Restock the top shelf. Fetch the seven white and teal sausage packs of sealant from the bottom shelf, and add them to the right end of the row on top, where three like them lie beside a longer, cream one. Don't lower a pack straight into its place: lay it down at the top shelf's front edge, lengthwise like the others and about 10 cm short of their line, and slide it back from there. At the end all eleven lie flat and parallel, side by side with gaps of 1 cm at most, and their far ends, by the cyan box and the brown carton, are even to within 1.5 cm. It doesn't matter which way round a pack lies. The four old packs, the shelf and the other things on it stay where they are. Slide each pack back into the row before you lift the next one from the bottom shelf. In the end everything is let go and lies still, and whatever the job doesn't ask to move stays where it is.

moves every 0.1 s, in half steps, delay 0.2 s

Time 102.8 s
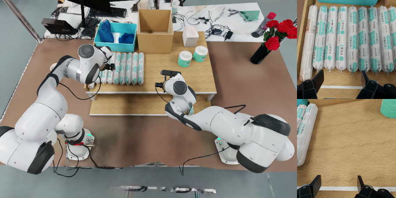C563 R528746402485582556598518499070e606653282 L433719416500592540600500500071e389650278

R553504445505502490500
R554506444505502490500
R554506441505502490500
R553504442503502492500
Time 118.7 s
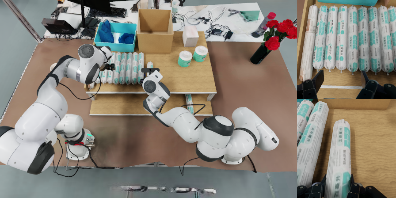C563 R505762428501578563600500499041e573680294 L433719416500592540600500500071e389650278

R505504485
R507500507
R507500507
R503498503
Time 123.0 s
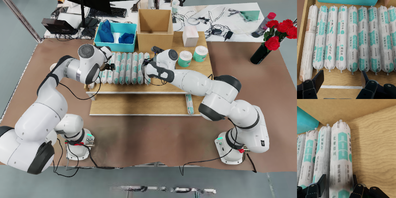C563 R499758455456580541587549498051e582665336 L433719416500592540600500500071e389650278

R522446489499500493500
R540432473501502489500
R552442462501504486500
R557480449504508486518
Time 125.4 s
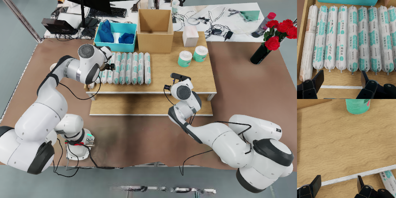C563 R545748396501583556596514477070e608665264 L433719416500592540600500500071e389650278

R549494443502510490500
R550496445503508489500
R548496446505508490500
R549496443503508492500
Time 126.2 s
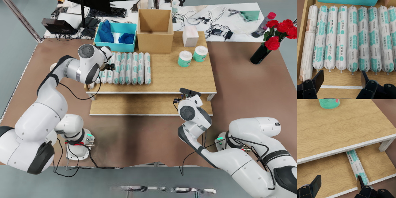C563 R563748373518580557595501468070e630680245 L433719416500592540600500500071e389650278

R550514448505508490500
R543526459505506493500
R540538467505506493500
R535556485506504495500
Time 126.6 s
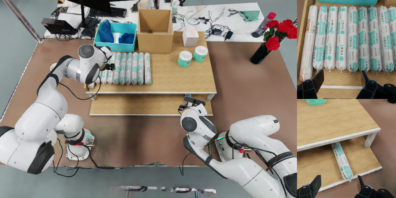C563 R572751361526577558593495464070e642686241 L433719416500592540600500500071e389650278

R526564493507502496500
R520566498507502499500
R518568502506502500500
R515562505506500500500
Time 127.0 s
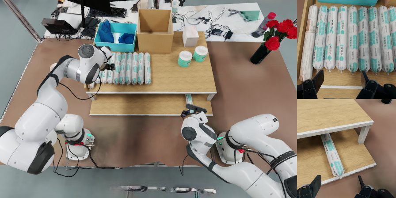C563 R578763358531574560592492462070e647689240 L433719416500592540600500500071e389650278

R511554509
R508540506504502499500
R505532506e486516494
R504528504e492520494
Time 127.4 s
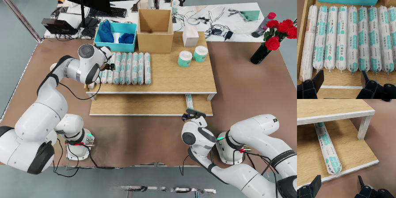C563 R581775358532571563592493462070e645690240 L433719416500592540600500500071e389650278

R502522506504500502500
R504510504
R503508503
R503508503
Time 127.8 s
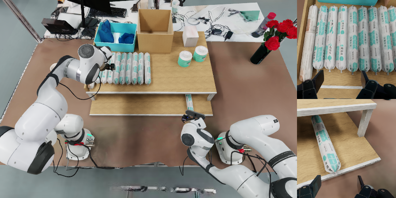C563 R582781359532570563592492461070e643693239 L433719416500592540600500500071e389650278

R504512504
R504512504
R503512503503500500500
R501508504e499514496
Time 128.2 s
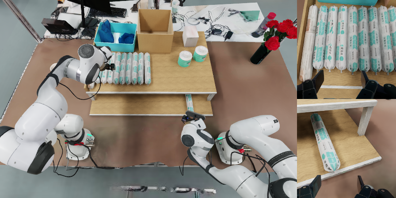C563 R583783359532570564592493462070e642694239 L433719416500592540600500500071e389650278

R500504503
R498498504
R501496501
R501496501
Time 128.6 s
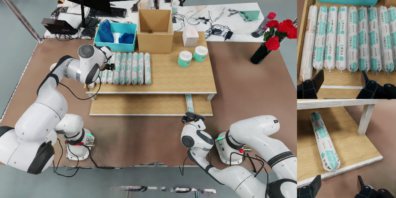C563 R583785359532569564592493462070e642695238 L433719416500592540600500500071e389650278

R501496501
R500496503
R500496503
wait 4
R500506524500494500500
R500514548500488500500
R502522571500484500500
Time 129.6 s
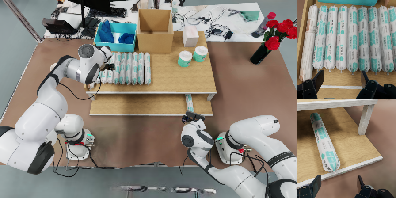C563 R583785360532569565592493462070e640695238 L433719416500592540600500500071e389650278

R499526571500484500500
R496526568499482501500
R498526566499482501500
R500526569500482503500e392490538
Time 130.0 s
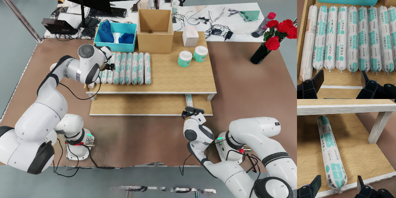C563 R583788373525569568596492472070e628695240 L433719416500592540600500500071e389650278

R497526569500482503500e376486554
R495526563499484501500
R495522558499486501500
R493518552499486501500
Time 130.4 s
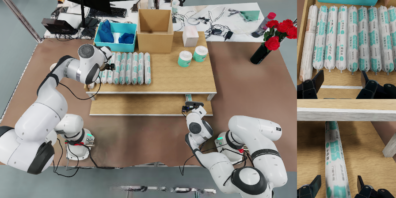C563 R584793387516569571599492485070e607693248 L433719416500592540600500500071e389650278

R496514544501486501500
R495516534501488501500e489584478
R494510514501492501500e514574458
R500504508500494500500
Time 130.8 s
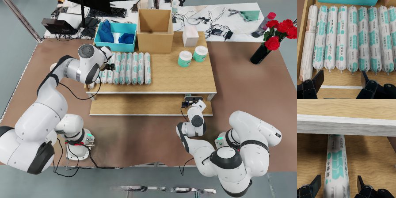C563 R583796397510570571600492494070e589691262 L433719416500592540600500500071e389650278

R501502510
R500504521500496503500
R500506521
R496506514501494501500
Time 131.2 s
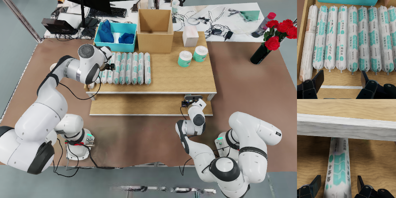C563 R583797400507569572600492498070e591703256 L433719416500592540600500500071e389650278

R500504508
R498502507
R498502507
R498502504499498501500
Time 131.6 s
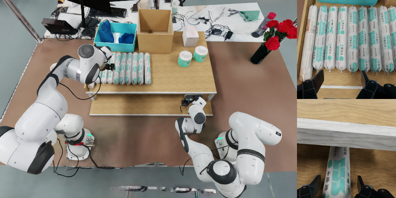C563 R583798403504569572600493501070e591710255 L433719416500592540600500500071e389650278

R501502504
R501500501500500500460
R501496499500500500460
R500496497500500500460
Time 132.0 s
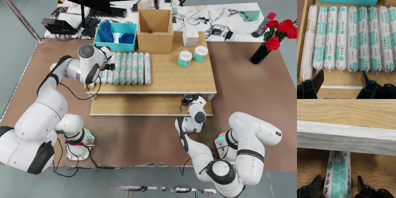C563 R582798404504570572600493502068e591712255 L433719416500592540600500500071e389650278

R501498499500500500460
R501500499500500500460
R503502500500500500460
R503502500500500500460
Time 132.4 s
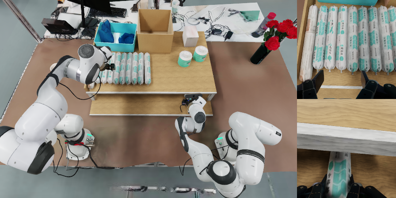C563 R582797404503569572600493502040e591711255 L433719416500592540600500500071e389650278

R503502500500500500460
R500494476500508500460
R500488452500514500490
R494480427500516500490
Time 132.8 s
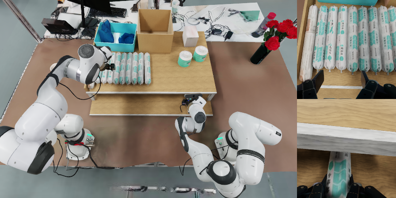C563 R582797403504569572600493501039e591708256 L433719416500592540600500500071e389650278

R493472429500516500490
R499468439504516499490
R504474432504518496490e653548377
R497470409507516499490e688566365
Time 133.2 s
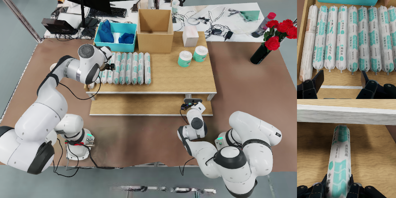C563 R581795391510571570599494492039e595687259 L433719416500592540600500500071e389650278

R493468405506514500490e681546400
R494470425503512500490
R489480446500512500490
R482480449500510500490
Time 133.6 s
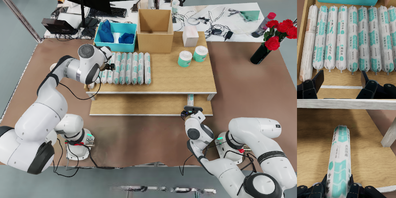C563 R581792374518569570598493482039e624695241 L433719416500592540600500500071e389650278

R482476435
R490470431504502502490
R476448443504498502490
R460430458503496500490
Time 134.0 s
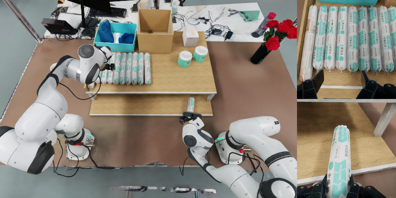C563 R578789361522570568597493477039e638695239 L433719416500592540600500500071e389650278

R433412479500492500490
R425406491501488499490
R423408501501486499490e482504498
R433418500501488499490
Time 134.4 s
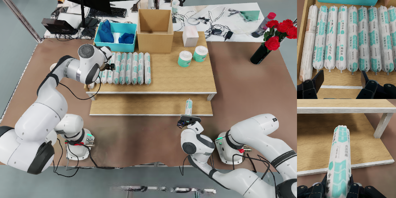C563 R569776353518570569598493481039e649695239 L433719416500592540600500500071e389650278

R436422503500490500490
R434420508503490500490
R445424519
R452432527
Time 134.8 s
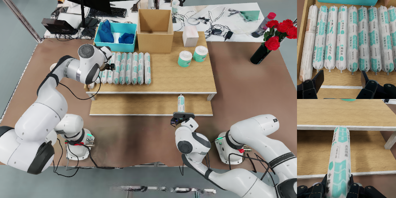C563 R555760353512570571599493490039e644695238 L433719416500592540600500500071e389650278

R473460521
R490480509
R502496496
R500492497
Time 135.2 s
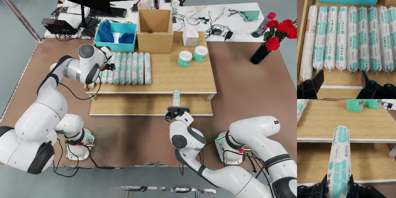C563 R547751357512570571599492491039e637693239 L433719416500592540600500500071e389650278

R497490503
R497490505
R496492501
R499496499
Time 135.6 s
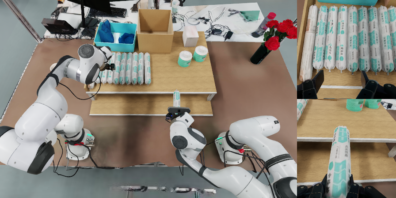C563 R548751356512569571599493491039e638693239 L433719416500592540600500500071e389650278

hold
hold
hold
hold
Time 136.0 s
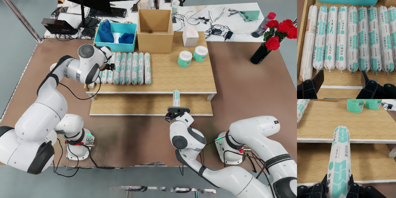C563 R547750356511569572599493491039e636693239 L433719416500592540600500500071e389650278

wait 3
R489500523499498501490
R480502547
R471504569500498503490
R466506573500498503490
R462506563500496503490
R467506562498496504490
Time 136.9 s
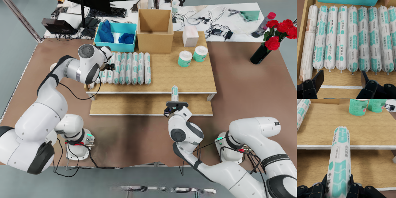C563 R544750366510569572599494492039e629691241 L433719416500592540600500500071e389650278

R467506565498496504490
R468506566
R467506565497496503490
R465506566498496504490
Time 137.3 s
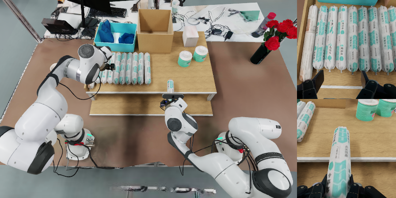C563 R539750380507569572600495494039e615687246 L433719416500592540600500500071e389650278

R465506566498496504490
R466506567498496504490
R464506564498496504490
R467504565500496506490
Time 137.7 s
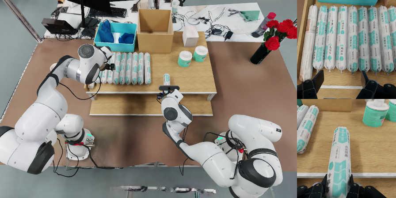C563 R533751393505569572600497496039e602684255 L433719416500592540600500500071e389650278

R467510565
R464516564
R464516564
R465516563e452490564
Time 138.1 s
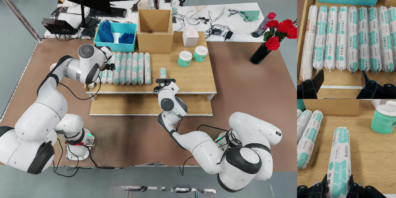C563 R527752406503569572600498498039e591682265 L433719416500592540600500500071e389650278

R468518555e461490559
R473518545
R478514536
R483508523
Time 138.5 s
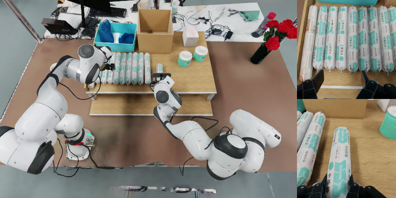C563 R522755419503569572600498498039e582681276 L433719416500592540600500500071e389650278

R486510515498498504490
R488512513
R488514513496498504490
R488510513
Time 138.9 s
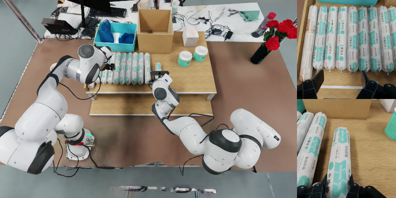C563 R520758423502569572600498498039e578682281 L433719416500592540600500500071e389650278

R487510506
R491512502494500502490
R493516501494500502490
R491516502494500502490e494500514
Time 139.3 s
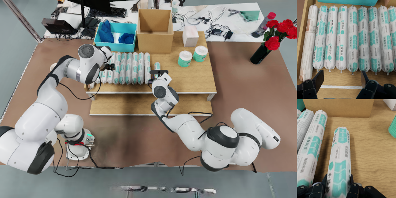C563 R519760425502571571600499499039e577682284 L433719416500592540600500500071e389650278

R493508504
R494504500
R496504498
R496504498
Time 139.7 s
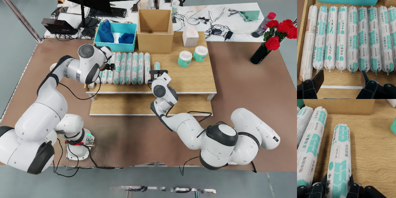C563 R519761426502572569600499499039e576682286 L433719416500592540600500500071e389650278

R496504498
R496504498
R496504498
R496504498
R496504498
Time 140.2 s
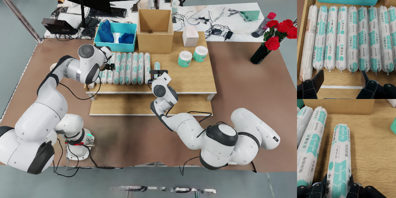C563 R519761426501572569600499499039e576682286 L433719416500592540600500500071e389650278

R496504498
R496504498
R497504497
R499504499
R499504499
R499504499
R499504499
R499504499
R499504499
R497500503496500501490
R497498508493500501490
R496500522484500501490
R498502534480500499490
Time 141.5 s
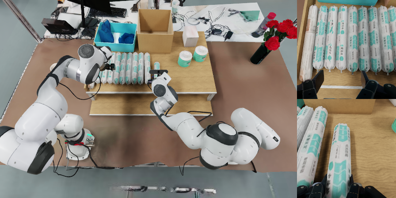C563 R518761426501573568600500499039e576680288 L433719416500592540600500500071e389650278

R499502549475500499490
R500500557472500498490
R499498562475500499490
R499498568480502499490
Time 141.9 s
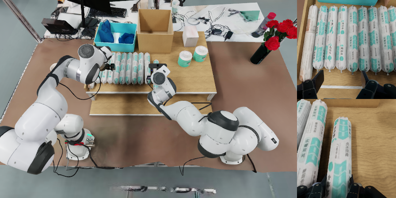C563 R516762432500583556600501499040e575674300 L433719416500592540600500500071e389650278

R498500555489500497490
R496498538492500497490
R501498526495500497490
R504498523496502498490
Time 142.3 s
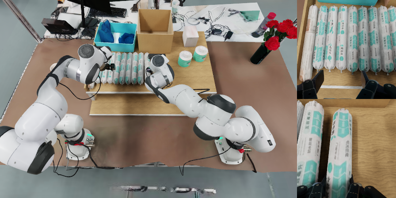C563 R515762444500590544600501499039e574672316 L433719416500592540600500500071e389650278

R506498522
R506498519499500499490
R505498512499500499514
R505498509499500499512
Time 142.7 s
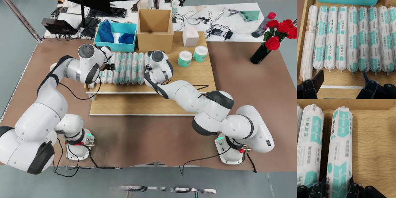C563 R515762448500591541600501499039e574673322 L433719416500592540600500500071e389650278

R508494509501500513512
R509490508501502531507
R514488506502500541500
R515490505501498540500
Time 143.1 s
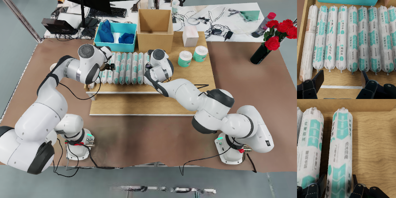C563 R514761450493591540600508499051e575671324 L433719416500592540600500500071e389650278

R507494505501500537500
R502496506501500534500
R494500502502498523500
R486504499501498513500
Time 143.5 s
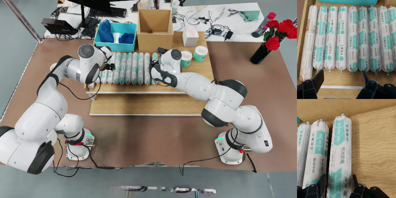C563 R514758451467585541593537498052e584661329 L433719416500592540600500500071e389650278

R483508499500500506500
R487506498
R490504498500500503500
R490504498498500504500
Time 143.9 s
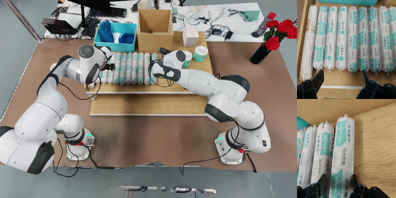C563 R512758452459581541589546499052e587659332 L433719416500592540600500500071e389650278

R486504499500500506500
R486502499500498506500
R490502498
R496502498e493506495
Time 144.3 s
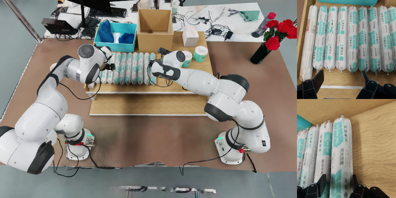C563 R509758452456580541587549498052e587659333 L433719416500592540600500500071e389650278

R500502497
R500504497
R500504497
R500504497
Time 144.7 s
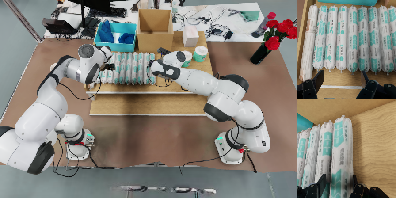C563 R508758452454579541586550499052e586660333 L433719416500592540600500500071e389650278

R500504497
R500502497
hold
hold
hold
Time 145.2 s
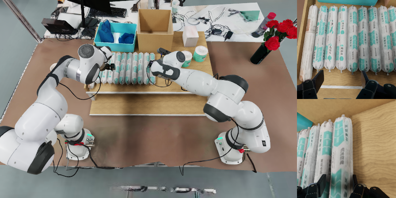C563 R508758452455579541587550499052e586660333 L433719416500592540600500500071e389650278

R514474495500502494500
R529448493500502492500
R533420474499500484500
R534416459497498479500
R517434450499502474518
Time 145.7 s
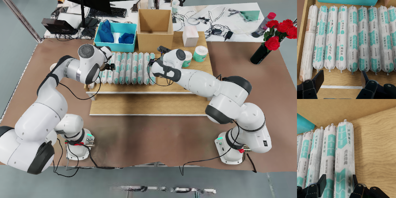C563 R510751450458581541589546499052e588657329 L433719416500592540600500500071e389650278

R499452445498502477518
R496468447500502476515
R497462452498502477506
R494454452498500477500
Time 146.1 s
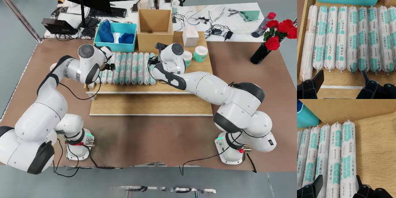C563 R511738439470587539595532499067e592652317 L433719416500592540600500500071e389650278

R496456450498500477500
R498464456500502479500
R497468460500502482500
R496468463498502483500
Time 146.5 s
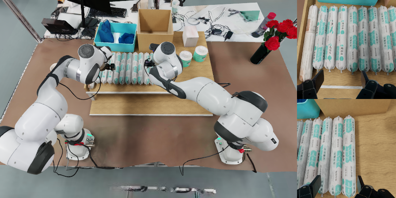C563 R509729428484591538598518500070e592653309 L433719416500592540600500500071e389650278

R498464464498500483500
R496464463500500482500e490514482
R495468464501502483500e485516484
R500484482501502489500
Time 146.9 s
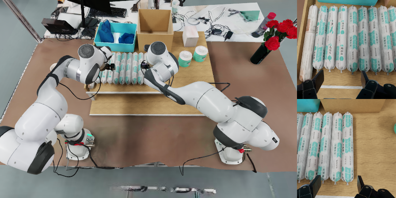C563 R507722419495593537600506500070e590655304 L433719416500592540600500500071e389650278

R503496500
R511504512
R507504507
hold
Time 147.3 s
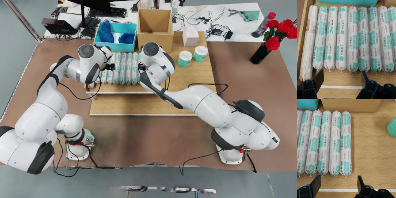C563 R506718415501593537600499499070e589657302 L433719416500592540600500500071e389650278

R502502506
R502502506
hold
hold
